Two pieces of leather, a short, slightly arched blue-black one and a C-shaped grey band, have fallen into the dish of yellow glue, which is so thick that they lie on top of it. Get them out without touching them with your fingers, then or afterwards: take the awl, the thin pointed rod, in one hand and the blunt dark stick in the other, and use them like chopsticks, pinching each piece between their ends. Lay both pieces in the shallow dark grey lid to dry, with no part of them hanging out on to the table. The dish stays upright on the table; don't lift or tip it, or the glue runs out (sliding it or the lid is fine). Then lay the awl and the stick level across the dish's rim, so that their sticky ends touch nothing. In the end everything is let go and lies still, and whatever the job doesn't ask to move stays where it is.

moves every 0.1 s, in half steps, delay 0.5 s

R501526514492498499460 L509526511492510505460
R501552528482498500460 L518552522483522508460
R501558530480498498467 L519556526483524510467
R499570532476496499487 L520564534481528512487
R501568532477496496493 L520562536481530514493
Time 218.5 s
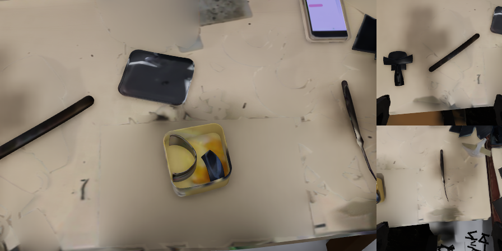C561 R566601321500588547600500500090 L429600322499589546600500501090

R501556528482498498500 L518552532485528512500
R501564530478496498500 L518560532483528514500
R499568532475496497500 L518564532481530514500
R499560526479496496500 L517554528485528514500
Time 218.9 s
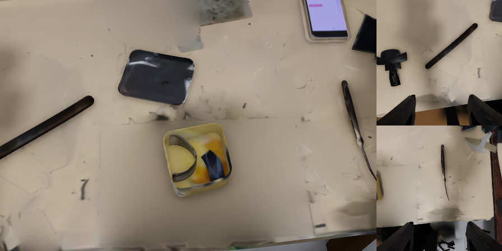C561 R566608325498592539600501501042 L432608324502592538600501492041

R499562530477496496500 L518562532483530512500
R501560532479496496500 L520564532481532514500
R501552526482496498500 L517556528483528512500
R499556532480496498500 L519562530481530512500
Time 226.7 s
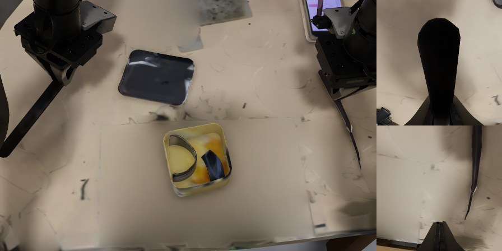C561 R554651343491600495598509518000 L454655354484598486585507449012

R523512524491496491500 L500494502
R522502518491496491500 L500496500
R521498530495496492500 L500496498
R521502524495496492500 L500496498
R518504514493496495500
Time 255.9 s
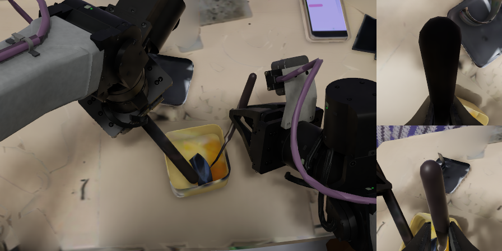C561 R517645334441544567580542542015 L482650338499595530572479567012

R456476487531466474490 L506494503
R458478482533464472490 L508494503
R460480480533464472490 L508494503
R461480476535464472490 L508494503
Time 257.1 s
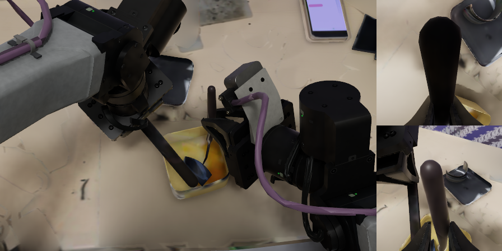C561 R506641329432541560568505573015 L482651337499596530572480567012

R447514423471468515490 L577434594544490459490
R452506425474470517490 L575432595542490459490
R456498424476472519490 L573428595542488459490
R460484424478474522490 L572416593540488461490
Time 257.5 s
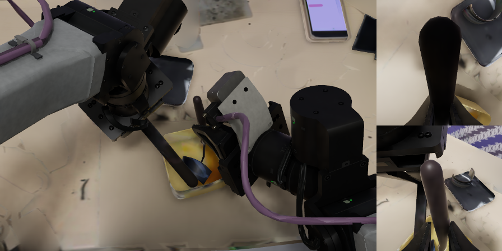C561 R504641327431541559564497577015 L482651337498595530572480567012

R460490428476472523490 L573416595540488461490
R462488430476474523490 L572402591540488461490
R475492434478478520490 L560400574533490466490
R478480430480480524490 L560390572531490467490
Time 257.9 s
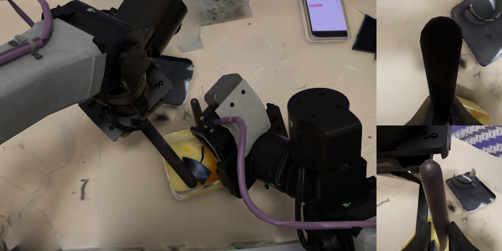C561 R504641326431540560564496577015 L482651337498595530572480567012

R479478432480480524490 L560388572533490466490
R475486436478478522490 L560396572533490466490
R467498451472476519490 L555412579533490466490
R460504462469476515490 L553422585535490466490
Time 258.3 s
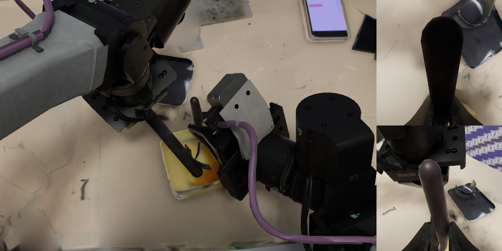C561 R503634324428533561563495578015 L483648340499595532570478568012

R458512464467474514490 L553432585534490464490
R454512469467474512490 L554434589534492464490
R455512471469474511490 L554434591534492464490
R455512471469474511490 L556434593534494464490
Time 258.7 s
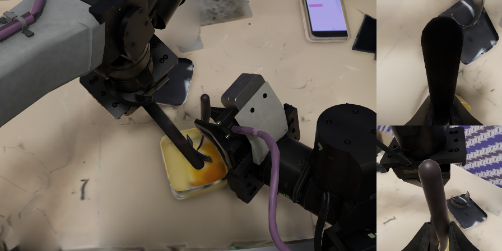C561 R505628322428525564565493576015 L484641340499595531570479568012

R455512471471474511490 L556434593536494464490
R455510471471474511490 L556434593536494464490
R455508471471474511490 L558432594536494464490
R456508468471474511490 L558432592536496464490
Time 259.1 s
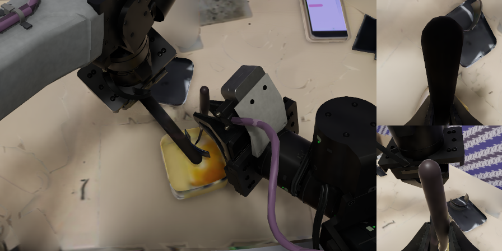C561 R504627324428525564565494576015 L483640342498595531570479568012

R458510462473474511490 L560434586536496462490
R459512456473474511490 L559436580536496462490
R459512454473474511490 L561438578534496462490
R459512454473474511490 L561438578534496464490
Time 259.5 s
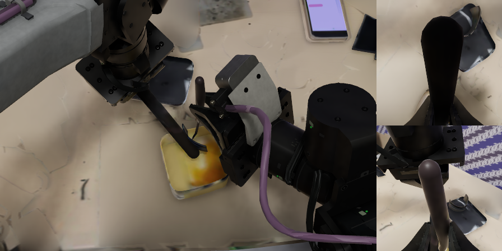C561 R503627328428527564565495576015 L482640344497595531570480569012

R459512452473474511490 L563438578536496464490
R459512454473474511490 L561438578536496464490
R459512454473474511490 L561438578534496464490
R459512454473474511490 L561438578534494464490
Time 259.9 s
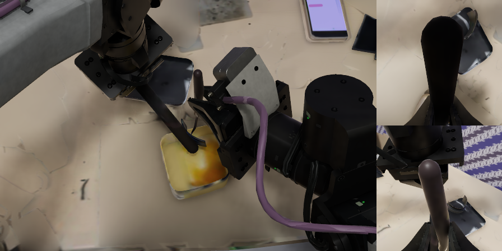C561 R503627329428527564566495575015 L482640346497595531570479569012

R452514467471478509490 L560434590536500464490
R446514480471482509490 L557430602536506464490
R434510501471490507490 L555430621536514464490
R427506516471496509490 L559430633536522462490
R436506501471492511490 L563432616534518462490
R434504507473496513490 L563432618536522462490
R429502516473500513490 L565432622536528462490
R429502510475498513490 L565432614534526462490
R426500518476502517490 L567436616534530460490
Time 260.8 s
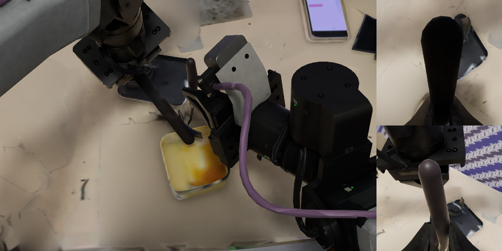C561 R500626333431529566568495573015 L481639351498595532573479565012

R422496522478504518490 L569438613534536460490
R425498512480500518490 L569438601532530460490
R421496517482500520490 L569440599532534458490
R418492521484504522490 L573440597532540456490
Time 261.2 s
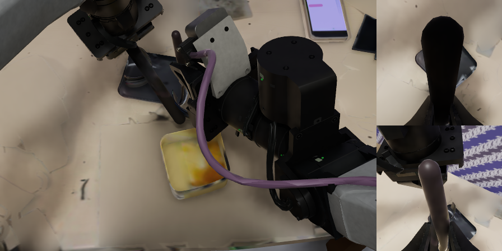C561 R497626342438531572575495566015 L479639361503594533578477558012

R411494536484508522490 L571446603532542456490
R410498538486510524490 L575454599530542457490
R414512527484508524490 L581470584524538459490
R418520521484508524490 L588482571520536462490
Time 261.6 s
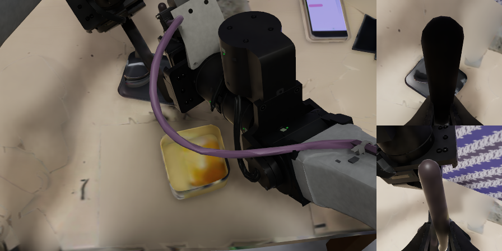C561 R494626352448532579583497556015 L478639371510593535584474547012

R420528509484504524490 L590494555516528466490
R419532499483502526490 L589500543513520468490
R423530490485500526490 L588502535509514471490
R424528490485500528490 L590500533509510471490
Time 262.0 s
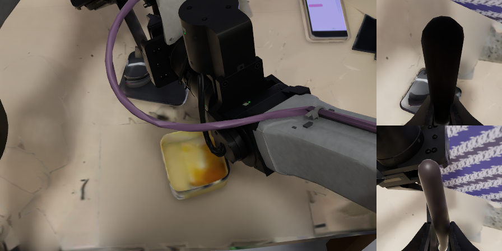C561 R490628363461533586591498542015 L476640383517591537589469534012

R451518493490502519490 L567492521508508479490
R474510497493504513490 L541488512506506485490
R498502502496508504490 L520482502505506493490
R521506508498512498490 L499488494500506500490
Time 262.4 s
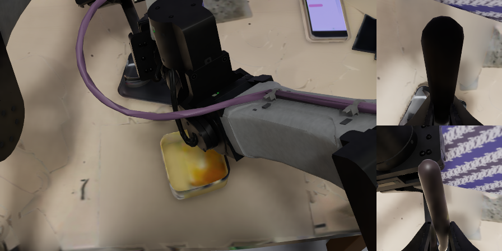C561 R489635367471537588595499532015 L476648387518592535591471530012

R533504510498514496490 L497484492498506502490
R546500515498514498490 L495480490
R545478509502512500490 L493456489502504500490
R544456501506512503490 L491434487506504499490
